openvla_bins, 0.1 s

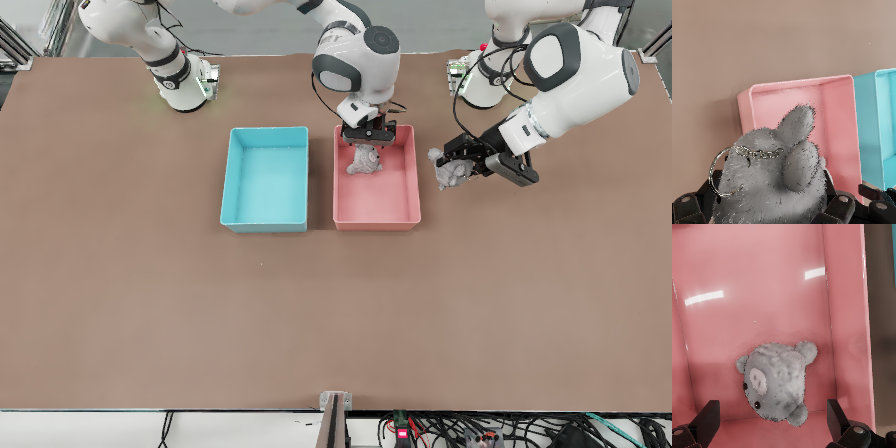R 89 -233 934, 1 33 95, -99 -10 5, 86. L 277 -134 777, -50 29 81, -86 -30 -42, 75. Camera 936, -2 -34 -94

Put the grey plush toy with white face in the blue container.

128 128 128 128 128 128 255 128 128 128 128 128 128 104
